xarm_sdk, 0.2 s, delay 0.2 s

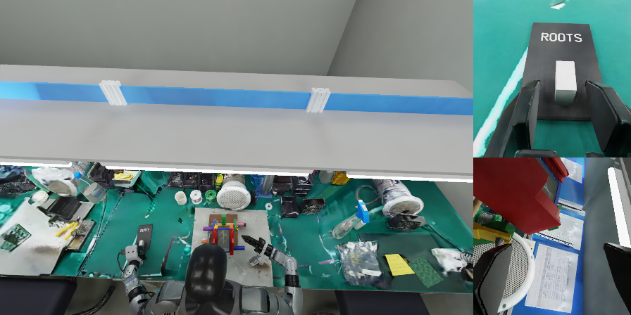R 240 -102 188, 42 91 -1, -27 13 95, 71. L 211 431 18, 89 19 -41, 21 -98 1, 37. Camera -48 -66 1090, 64 3 -76, 7 -100 2
right.set_servo_cartesian([239.9, -101.8, 188.4, 90.6, 17.3, 155.6])
right.set_gripper_position(738)
left.set_servo_cartesian([210.6, 430.7, 17.6, 178.8, -65.7, 13.1])
left.set_gripper_position(383)

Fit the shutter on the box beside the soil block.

right.set_servo_cartesian([240.0, -101.6, 188.5, 90.5, 17.2, 155.6])
right.set_gripper_position(748)
left.set_servo_cartesian([214.6, 432.8, 18.0, 179.1, -66.1, 12.3])
left.set_gripper_position(393)
